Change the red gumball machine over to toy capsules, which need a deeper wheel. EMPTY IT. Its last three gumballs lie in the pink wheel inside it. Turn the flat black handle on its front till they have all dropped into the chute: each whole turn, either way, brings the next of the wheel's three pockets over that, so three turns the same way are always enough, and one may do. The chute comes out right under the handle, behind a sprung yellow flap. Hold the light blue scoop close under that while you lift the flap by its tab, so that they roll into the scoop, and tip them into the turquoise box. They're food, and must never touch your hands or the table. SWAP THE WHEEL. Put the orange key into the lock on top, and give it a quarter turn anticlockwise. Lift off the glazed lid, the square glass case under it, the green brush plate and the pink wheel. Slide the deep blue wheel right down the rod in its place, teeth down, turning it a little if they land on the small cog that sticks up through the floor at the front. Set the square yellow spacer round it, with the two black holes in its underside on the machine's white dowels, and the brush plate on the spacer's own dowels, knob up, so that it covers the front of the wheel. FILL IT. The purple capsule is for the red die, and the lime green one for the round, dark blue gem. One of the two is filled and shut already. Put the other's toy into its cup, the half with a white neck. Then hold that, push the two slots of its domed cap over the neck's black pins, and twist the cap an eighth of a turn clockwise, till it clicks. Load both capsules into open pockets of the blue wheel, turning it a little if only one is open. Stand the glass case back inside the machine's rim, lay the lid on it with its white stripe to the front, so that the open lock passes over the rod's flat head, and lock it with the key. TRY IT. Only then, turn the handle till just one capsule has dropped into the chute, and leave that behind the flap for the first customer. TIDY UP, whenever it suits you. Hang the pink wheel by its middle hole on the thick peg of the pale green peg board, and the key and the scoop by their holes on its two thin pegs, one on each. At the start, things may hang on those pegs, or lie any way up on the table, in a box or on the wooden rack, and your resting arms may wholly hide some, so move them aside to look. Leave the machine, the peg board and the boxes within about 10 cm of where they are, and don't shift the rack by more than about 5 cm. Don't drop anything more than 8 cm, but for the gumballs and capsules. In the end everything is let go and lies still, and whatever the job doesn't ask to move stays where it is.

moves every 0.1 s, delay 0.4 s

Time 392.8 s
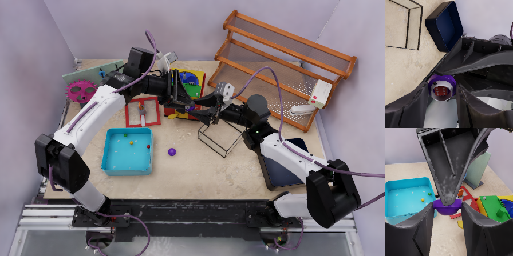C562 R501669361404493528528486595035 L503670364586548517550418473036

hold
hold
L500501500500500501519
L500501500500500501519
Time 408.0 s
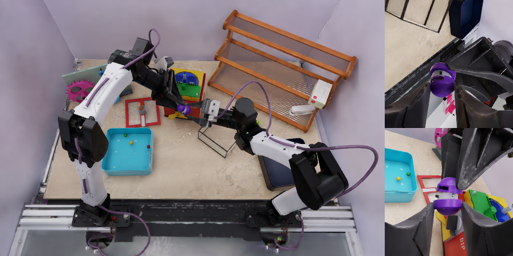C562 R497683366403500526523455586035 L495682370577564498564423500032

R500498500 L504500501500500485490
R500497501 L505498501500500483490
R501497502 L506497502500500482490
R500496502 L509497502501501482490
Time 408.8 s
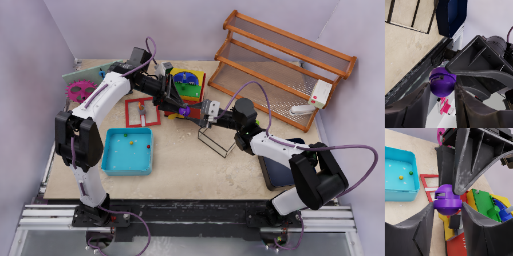C562 R497684365403501525522456587035 L496685369588548497548412501032

R499497499 L503498501500501497490
R499498499 L503498500500501497490
R499499499 L502499499
R499499498 L502499499
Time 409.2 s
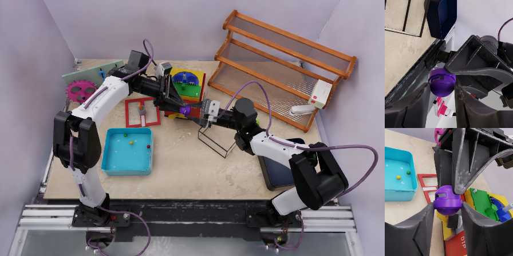C562 R497684366404501526523455586035 L497685370590543498543410500032

R499499498 L502499499
R498499498 L502499499
R498499498
R498499498
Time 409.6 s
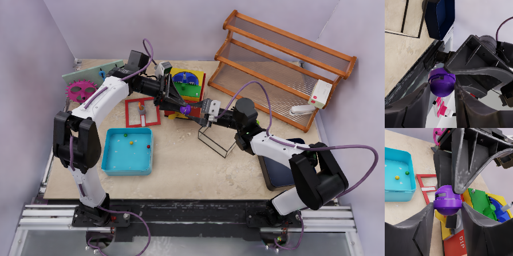C562 R498684367404500527524455586035 L497684370591541498541409500032

R498499498 L502499499507504500490
R498500498 L502499499514508499490
R498500498 L502498498521511499490
R498499498 L503497499527513500490
R499499499 L503496499529513501490
L504497499531514501490
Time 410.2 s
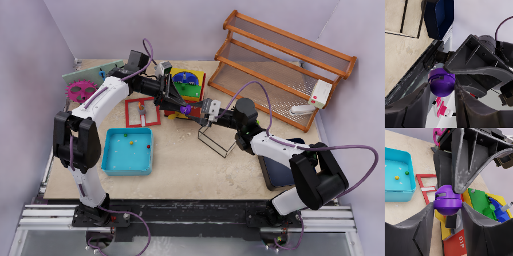C562 R498684367404500527524455586035 L497684370591540498540409497032

L504498499534515501490
L504497499536515501490
L504496499536515502490
R499498499 L503495498536515502490
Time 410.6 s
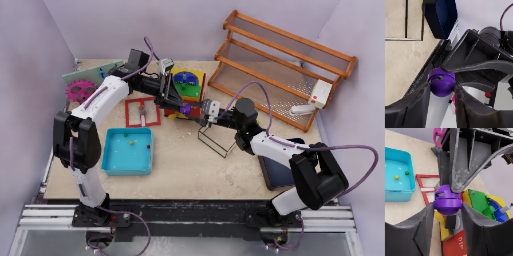C562 R498683366403500526523453585035 L497683370592539497538410477031

R499498500 L503495498536515502490
R499498500 L503495498536515502490
R499498500 L503496499528511502490
R499498500 L502497500520508503490
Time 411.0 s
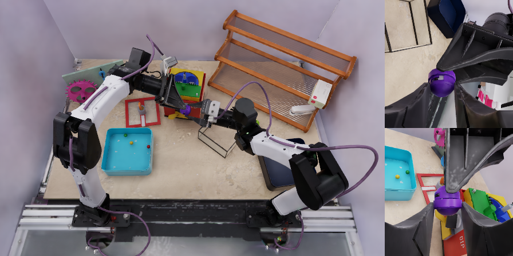C562 R498684366404501526523454586035 L497683370592539496533418453031

R499497500 L502497500513505503490
R499497500 L502497500510503503490
R500498500 L502498500508502503490
R500498500 L502498500507502503490
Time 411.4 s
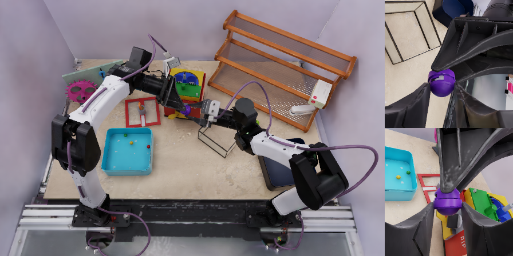C562 R498684366403501526523455586035 L498683369592540496526432431031

R500498500 L502498501506501503490
L502498501504500502490
L502500501503500501490
L502501501503501501490
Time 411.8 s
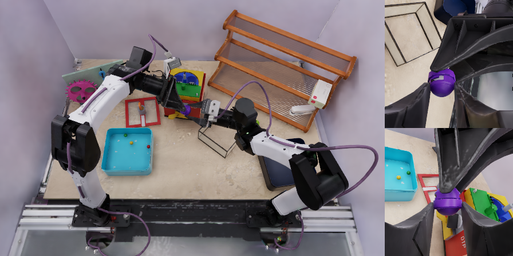C562 R498684366403501526523455587035 L498682369591540495524436427031

L502501501
L502502501
L502502501
L502502501
